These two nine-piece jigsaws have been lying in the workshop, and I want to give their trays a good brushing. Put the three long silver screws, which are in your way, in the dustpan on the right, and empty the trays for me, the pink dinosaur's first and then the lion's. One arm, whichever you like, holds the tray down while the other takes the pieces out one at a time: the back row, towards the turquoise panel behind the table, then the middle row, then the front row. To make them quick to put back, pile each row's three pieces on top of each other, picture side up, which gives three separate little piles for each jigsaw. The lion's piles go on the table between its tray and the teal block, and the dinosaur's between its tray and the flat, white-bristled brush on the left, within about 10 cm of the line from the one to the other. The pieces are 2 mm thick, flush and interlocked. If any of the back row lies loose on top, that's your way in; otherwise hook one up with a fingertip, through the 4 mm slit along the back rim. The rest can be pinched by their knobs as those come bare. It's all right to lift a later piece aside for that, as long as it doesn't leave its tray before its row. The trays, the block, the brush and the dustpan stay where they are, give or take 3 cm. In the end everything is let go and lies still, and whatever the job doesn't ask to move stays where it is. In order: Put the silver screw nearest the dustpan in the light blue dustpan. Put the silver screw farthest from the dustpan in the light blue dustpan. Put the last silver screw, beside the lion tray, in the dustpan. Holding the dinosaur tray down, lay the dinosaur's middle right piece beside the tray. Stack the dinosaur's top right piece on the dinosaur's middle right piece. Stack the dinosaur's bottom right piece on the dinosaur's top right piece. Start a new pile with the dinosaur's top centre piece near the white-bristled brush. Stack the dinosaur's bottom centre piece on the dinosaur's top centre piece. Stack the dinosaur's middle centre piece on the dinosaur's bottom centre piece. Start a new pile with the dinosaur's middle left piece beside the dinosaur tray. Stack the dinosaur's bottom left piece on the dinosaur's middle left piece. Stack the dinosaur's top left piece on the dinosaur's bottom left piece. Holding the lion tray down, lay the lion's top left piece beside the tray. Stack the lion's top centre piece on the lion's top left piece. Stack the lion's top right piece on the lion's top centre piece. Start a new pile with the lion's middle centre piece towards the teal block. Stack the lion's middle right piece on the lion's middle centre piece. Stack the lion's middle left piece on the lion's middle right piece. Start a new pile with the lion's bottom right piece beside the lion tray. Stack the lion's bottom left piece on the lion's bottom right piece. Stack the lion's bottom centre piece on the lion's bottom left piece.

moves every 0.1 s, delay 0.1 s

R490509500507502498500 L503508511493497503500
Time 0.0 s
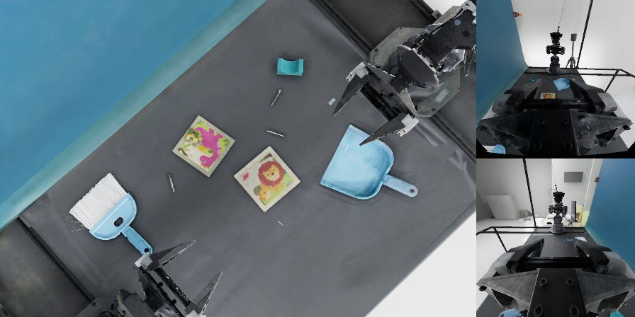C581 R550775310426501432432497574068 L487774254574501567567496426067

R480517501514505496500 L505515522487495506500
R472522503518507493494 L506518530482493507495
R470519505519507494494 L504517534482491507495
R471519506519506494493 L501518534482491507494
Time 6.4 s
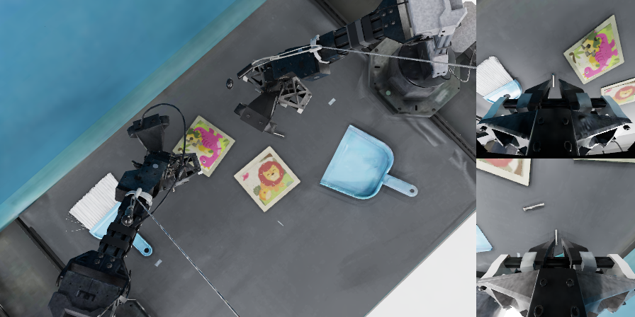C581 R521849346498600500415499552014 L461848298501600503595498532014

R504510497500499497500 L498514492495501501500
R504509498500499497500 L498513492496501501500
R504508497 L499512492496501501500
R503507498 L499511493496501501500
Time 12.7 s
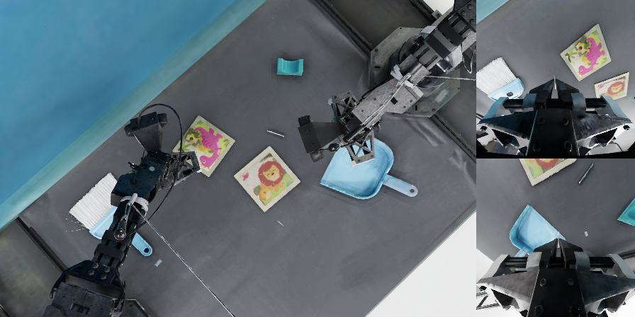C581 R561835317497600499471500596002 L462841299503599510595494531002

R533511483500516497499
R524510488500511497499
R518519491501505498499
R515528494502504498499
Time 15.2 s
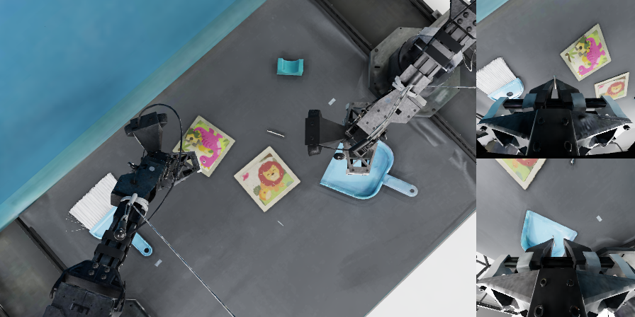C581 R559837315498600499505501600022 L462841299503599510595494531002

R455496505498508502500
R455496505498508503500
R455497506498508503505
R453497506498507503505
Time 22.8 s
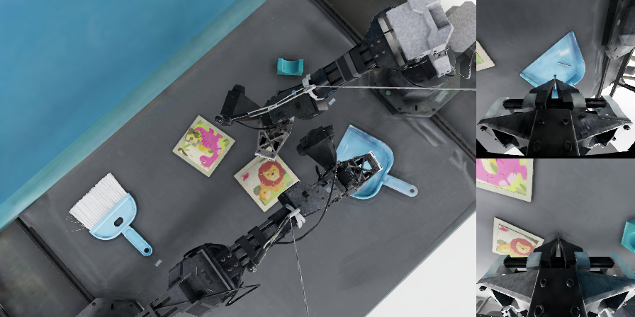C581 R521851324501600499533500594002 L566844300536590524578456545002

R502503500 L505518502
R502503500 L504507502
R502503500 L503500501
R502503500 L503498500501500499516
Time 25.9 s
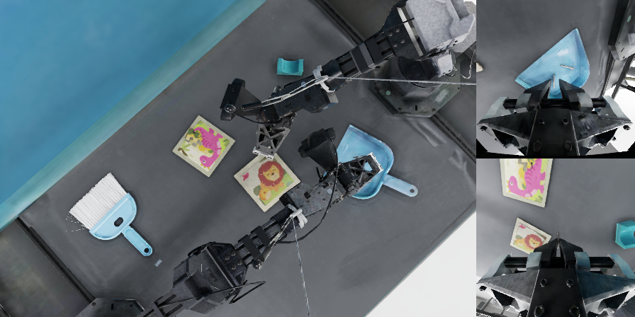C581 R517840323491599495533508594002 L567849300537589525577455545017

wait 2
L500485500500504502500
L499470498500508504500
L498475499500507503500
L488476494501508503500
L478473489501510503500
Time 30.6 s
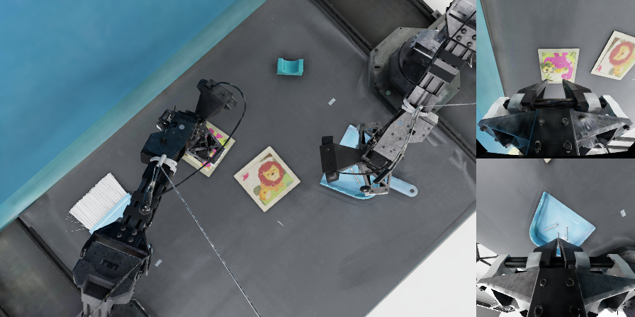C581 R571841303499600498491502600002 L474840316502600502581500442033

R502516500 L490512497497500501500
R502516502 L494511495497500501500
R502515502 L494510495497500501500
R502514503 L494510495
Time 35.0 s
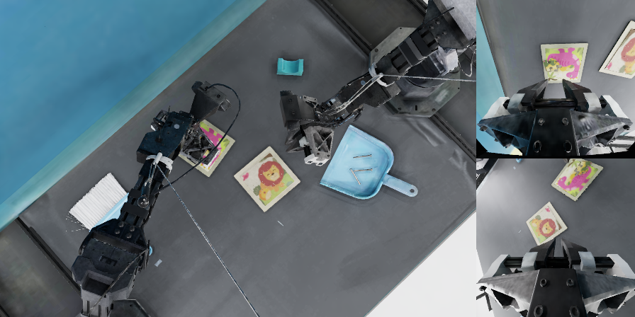C581 R525841313444576467484529594012 L471843315500600500581499441033

R454493509501502515500
R451494511502503516495
R451495511503503517495
R457495509503502516500
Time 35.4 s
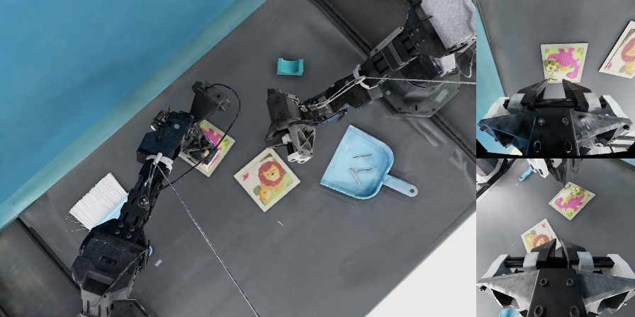C581 R511841316432567470480522595005 L471843315500600500581499441033

R459495510504502515500
R462497509505502514500
R464497509505502513500
R471497508503502511500
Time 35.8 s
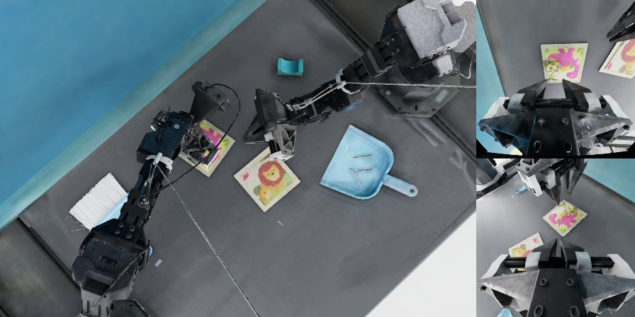C581 R500843319423558475478513597005 L471843315500600500581499441033

R475496507503502509496
R478497506503502508500
R480496506503502507500
R483496505502502507500
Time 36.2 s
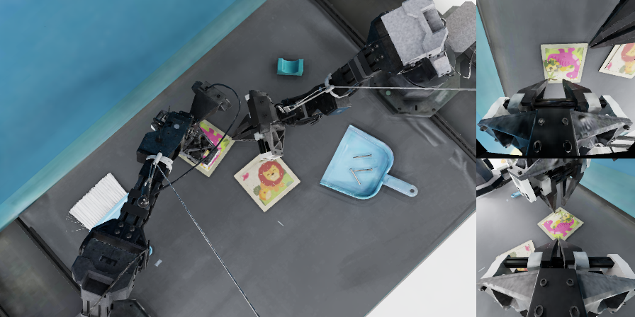C581 R495844320419554477478507597000 L471843315501600500581499441033

R483494505502502506500
R484494506502502506500
R484495505502502506500
R485494506502502506500
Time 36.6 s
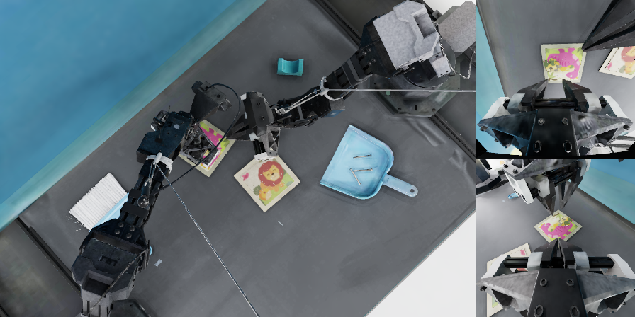C581 R492845321417551479478504598000 L471843315501600500581499441033

R488493505501501505500
R491493504500501504500
R491492504499502503500
R492492503499502503500
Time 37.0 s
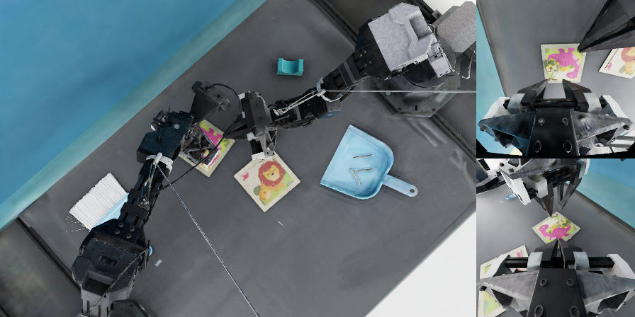C581 R491845321416550480478502598000 L471843315501600500581499441033

R492493504500501503500
R494494502
R496496502
R498497500
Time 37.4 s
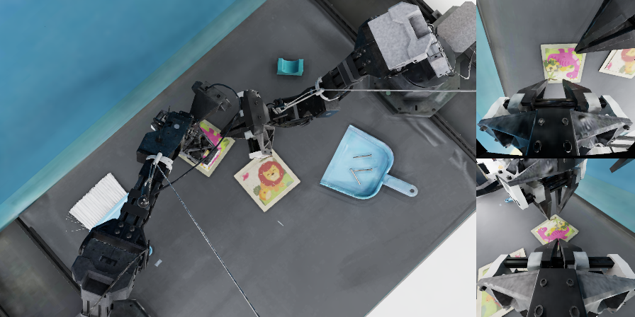C581 R489844322415548481479502598000 L471843315501600500581499441033

R499498500
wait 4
R503504501501500498500 L504502509501494499506
R505507502502500496500 L507504516501489499506
R505507502502500496500 L507504516501490499500
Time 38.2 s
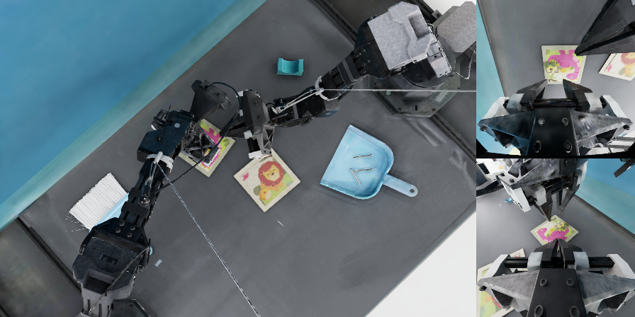C581 R489844322415549481479501598000 L472844318501600500584499446038

R505507502 L506504515502491500508
R503505502 L506504514502490499508
R503505502 L507504512502491499505
R503506501 L505503510502492499500
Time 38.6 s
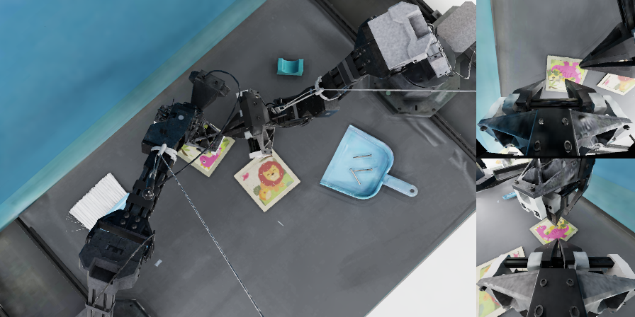C581 R489845322416550482479501598000 L474846322501600501590499457046

R504507501 L504500508501495500500
R504509502500501497500 L503500505
R505511502501501497500 L502499503
R506513503501500496500 L503498502
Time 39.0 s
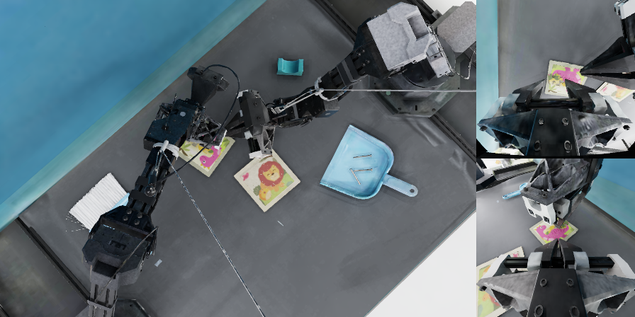C581 R490846323416551482479500598000 L474847324501600502592499461046

R506513502501500496500 L501499502
R506512501501500497500 L502497501
R504509501 L502498501
R504507501 L503497502
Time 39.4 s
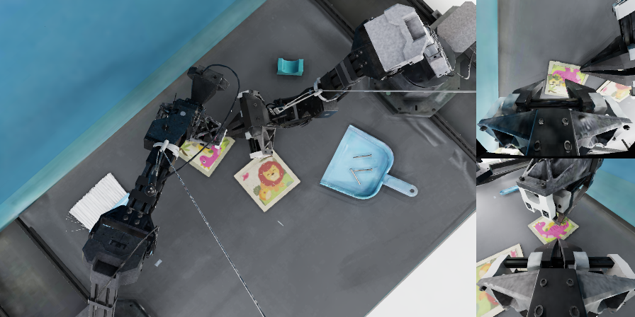C581 R490848323417553482479500598000 L474847324501600502592499461046

R504505500 L502498501
R504505500 L502499499
R504505500
R504505501
R503505501
R504505500
R503503500
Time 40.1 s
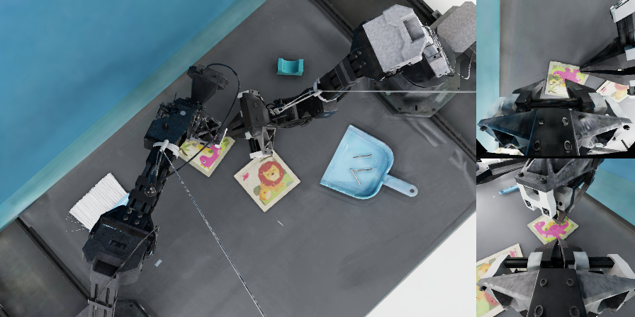C581 R490848323417552483479500598000 L474847324501600502592499461046

R503504500
R503503500
R502504501
R502503501
R502502501
R502502501
R502502501
R501502500
R502502500
R502502501
R501502500
R502502501
R502502501
R502502501
R502503501
R502503501
R501502500
R502502501 L500503499
R502502501 L499506499499499500500
R502502501 L499506499
R501502500 L499507499
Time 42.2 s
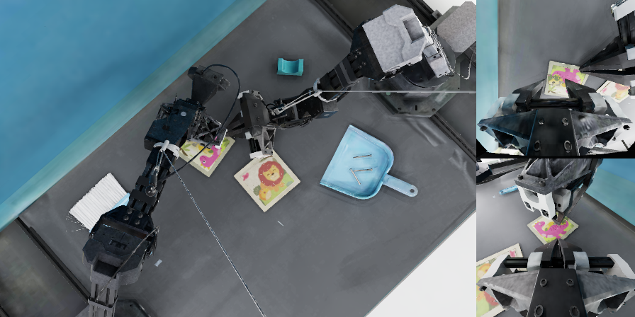C581 R490848323417552483479500598000 L475847324501600502592499461046

R501502500 L499510498498500500500
R502503501 L499512497497500501500
R502502501 L499512497
R501502500 L500509498
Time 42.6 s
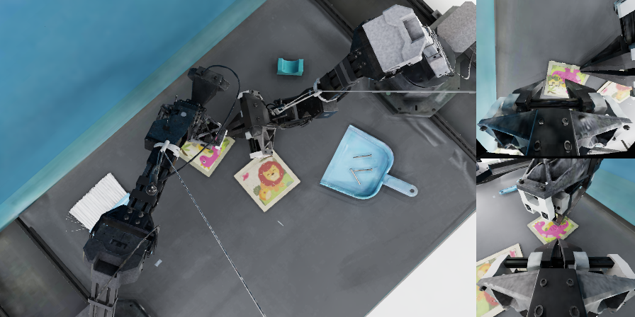C581 R490848323417552483479500598000 L474849323501600501592499461046

R501502500 L499507500
R502503501 L500506500
R501502500 L500506500
R501502500 L500504500
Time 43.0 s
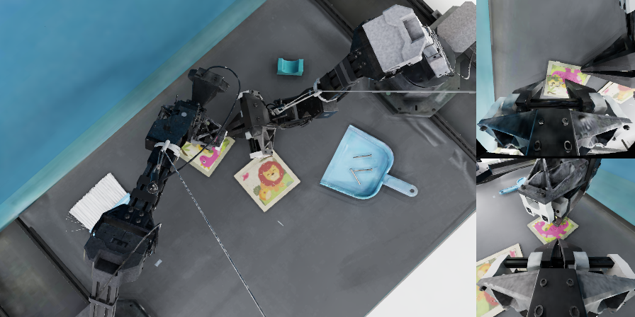C581 R490848323417552483479500598000 L474850323501600500592499461046

R502502500 L500502501
R502502501
R501502500
R501502500 L500502500
R502503501
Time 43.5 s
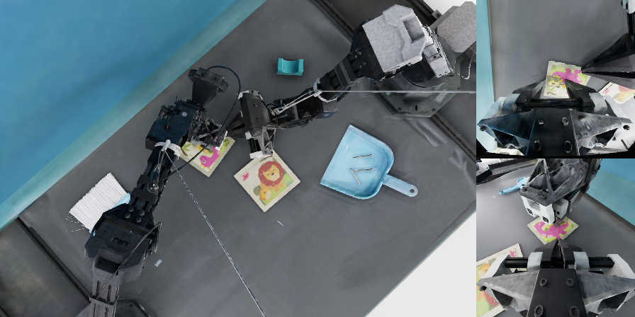C581 R490848323417552483479500598000 L474850323501600500592499462046

R501502500
R501502500
R502503500
R502503501
R502502500
R501502500
R502503501
R501502500
R502503501
R502503500
R502503501
R501502500
R501502500
R501502500
R501502500
R502502501 L500501500500500500483
R501502501 L500501500500500500483
R502503501 L501501500500500500489
R502502501 L503501498499501500493
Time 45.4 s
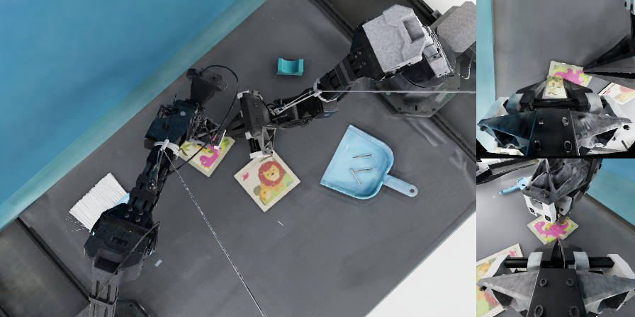C581 R490848323417552483479500598000 L473850323501600500592500462037

R501502501 L502501499500500500493
R502502501 L502501499500500500493
R502503501 L502500499
R501502500 L502499499
R501502500 L504496499501501499490
R502503501 L503494501
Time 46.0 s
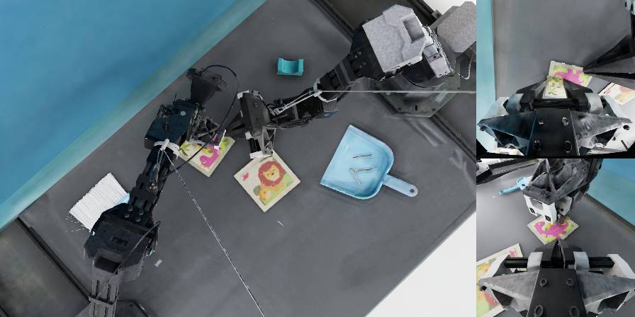C581 R490848323417552483479500598000 L473850323500600500593500462037

L503491502
R501502500 L504489501502500499490
R501502500 L504485502503500499490
R501502500 L504482504504500498490
R502503501 L505482503504501498490
R502502500 L503483503503500499490
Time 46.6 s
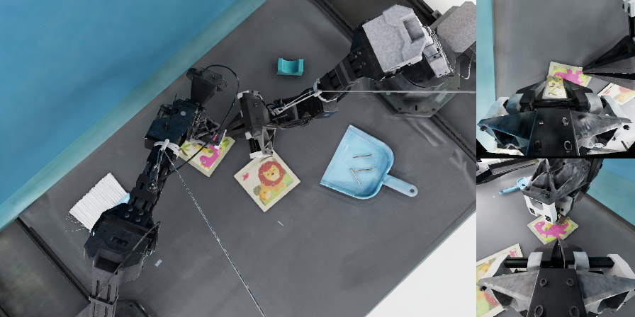C581 R490848323417552483479500598000 L474850324501600501592499462037

R502502500 L501484501
R502503501 L501485501
R502503501 L500485503
R502503501 L500485502
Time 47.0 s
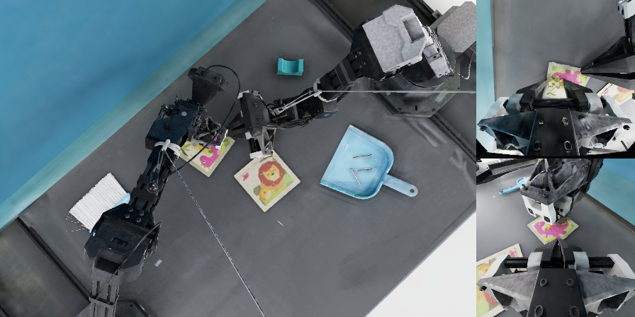C581 R490848323417552483479500598000 L475849324502600501592499462037

R502503501 L500488502
R502503501 L500492501
R501502501 L500497500
R502502500
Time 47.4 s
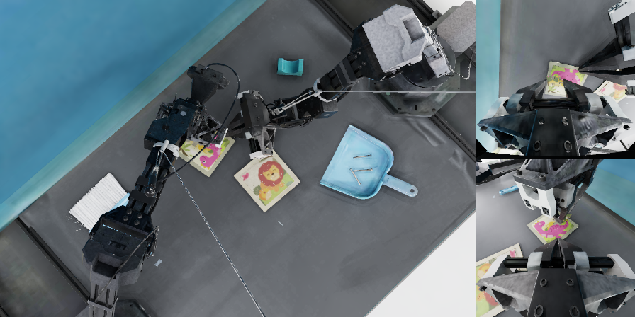C581 R490848323417552483479500598000 L475846324502600503593499462037

R501502500
R501502500
R502503501
R501502500
R501502500
R502503500
R502502501
R501502500
R502503501
R502503501 L489500494500501500490
R501502500 L479500487500502500490
R502503500 L469501481500503500490
R502502501 L462502479499503500490
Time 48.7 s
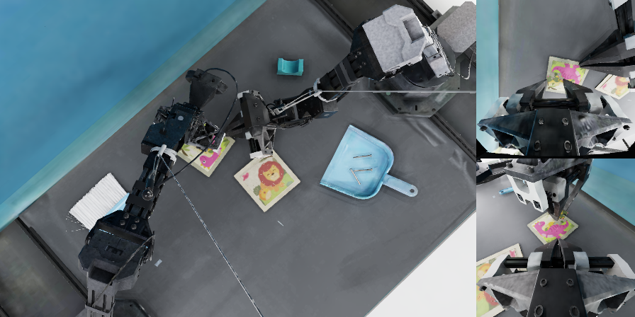C581 R490848323417552483479500598000 L471845320502600503591500459037

R501502500 L462503481
R501502500 L463504480499502501490
R502503501 L463505478499503501490
R502503501 L469505481
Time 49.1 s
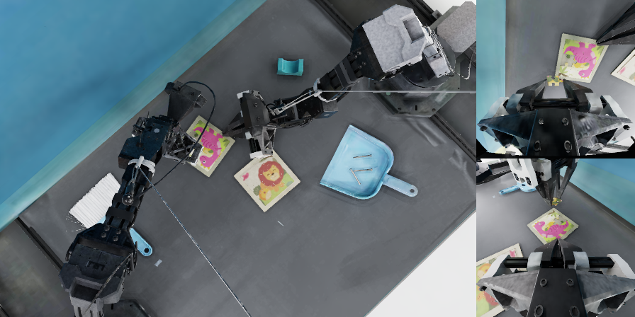C581 R490848323417552483479500598000 L459845313501600503590500456037

R501502500 L475512484498502500490
R502503501 L480519486
R501502500 L487519489
R501502500 L492516492497500501490
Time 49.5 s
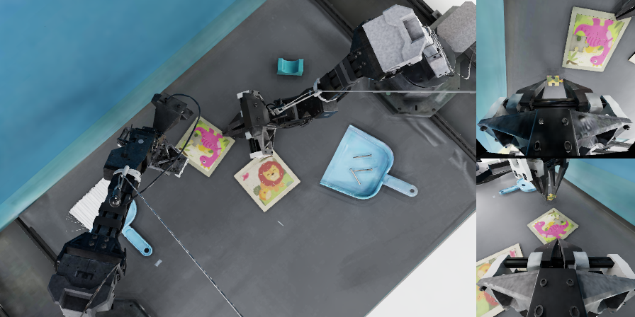C581 R490848323417552483479500598000 L453848309501600503589500454037

R501502500 L494512495
R501502500 L496512496497500500490
R501502500 L496512496497500500514
R501502500 L495512496497500501511
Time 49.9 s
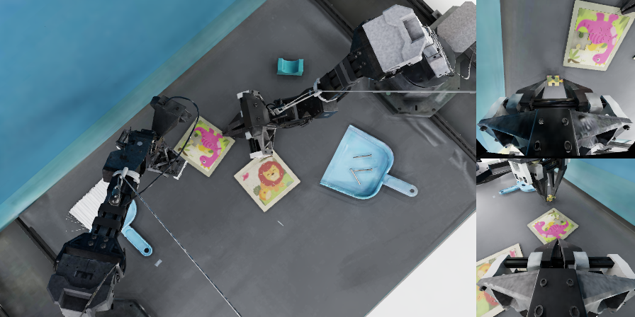C581 R490848323417552483479500598000 L453848308501600503589500454039

R502502500 L495512496497500501507
R501502500 L496512496
R501502500 L496512496
R501502501 L496510496
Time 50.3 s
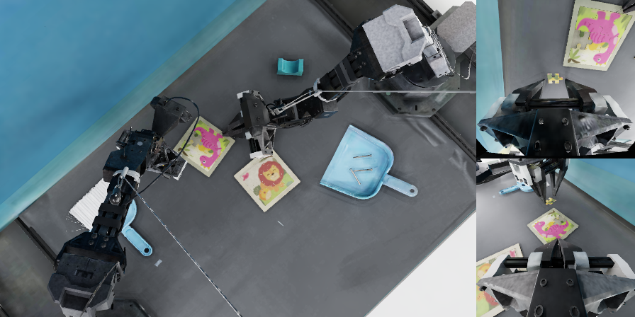C581 R490848323417552483479500598000 L453850308501600501589500454047

R502503501 L498498500501500499500
R502503500 L499489503503500499500
R501502500 L512486511503502499490
R501502500 L524483518503504499490
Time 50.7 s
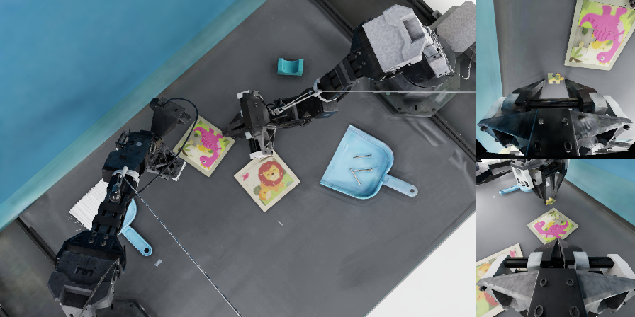C581 R490848323417552483479500598000 L452850308501600501589500454043

R502502501 L534486525503506499480
R502503501 L538493522501507500485
R502503501 L535496519501506500492
R501502500 L528497516501505500500
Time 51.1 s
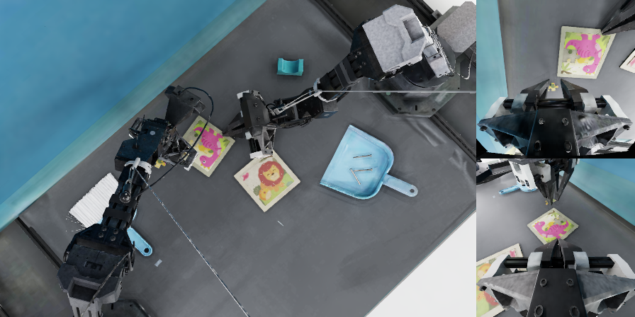C581 R490848323417552483479500598000 L462847315501600502585500448024

R501502500 L519496511501503500500
R502503501 L515497510501502500490
R502503500 L515497510501502500490
R502503501 L516497510501502499494
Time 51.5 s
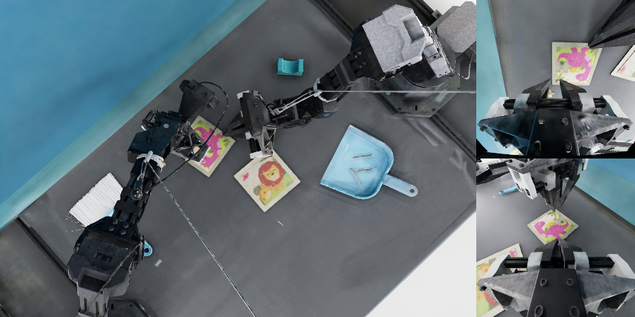C581 R490848323417552483479500598000 L467847318501600502584500445016

R501502500 L516497509
R502503500 L515497508
R501502501 L514496506501502500500
R502502500 L513496507
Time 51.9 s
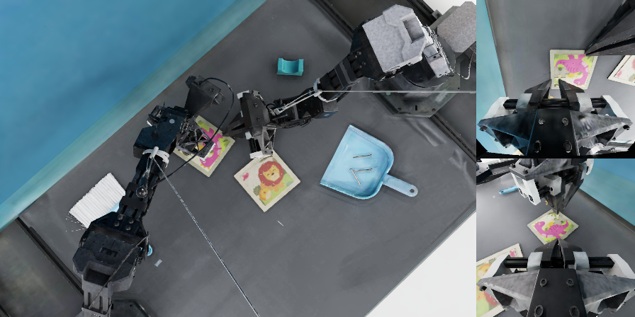C581 R490848323417552483479500598000 L469848320501600502583500444015

R502503501 L514496507502502499500
R501502500 L510496505
R501502501 L508496504
R501502500 L507495504
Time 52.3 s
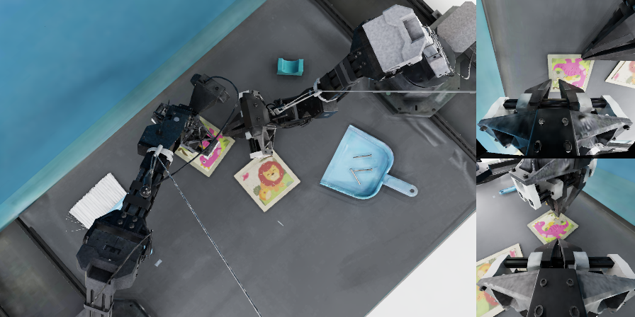C581 R490848323417552483479500598000 L471848321501600502582500443015

R502503501 L507495503
R501502500 L507495503
R501502500 L507495503
R502503500 L506495503
R502503501 L504498501
R502502500 L502498501
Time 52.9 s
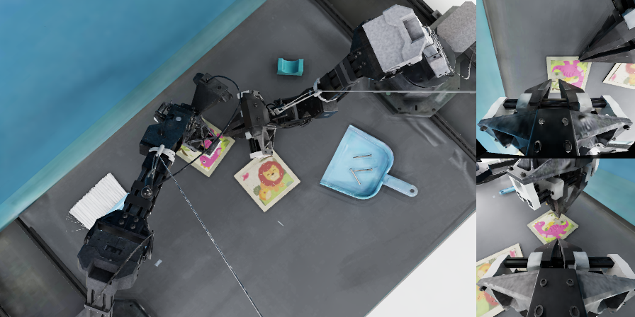C581 R490848323417552483479500598000 L473847322502600503582500442015

R502503500
R501502501
R501502500
R501502500
R501502500
R501502500
R501502500
R502503501
R502502501
R502503501
R501502500
R501502500
R501502500 L500504498499500500500
R501502500 L499507497498500501500
R502502500 L500509496
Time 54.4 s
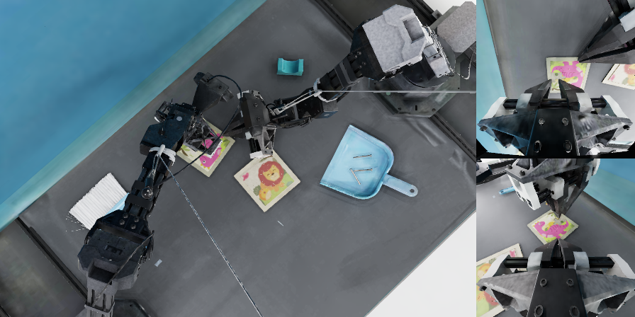C581 R490848323417552483479500598000 L473847322502600503582500442015

R502503501 L500511497497500501500
R501502500 L500510497
R502503501 L500511497
R502502501 L499509497498500501500
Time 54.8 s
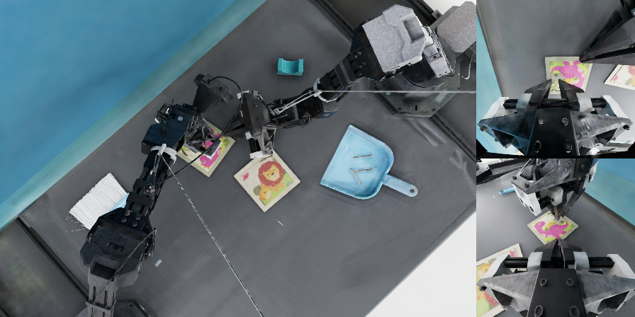C581 R490848323417552483479500598000 L473850321501600501582500443015

R502503500 L500507497
R502502500 L500505497
R502503500 L500503498
R502503500 L499503499
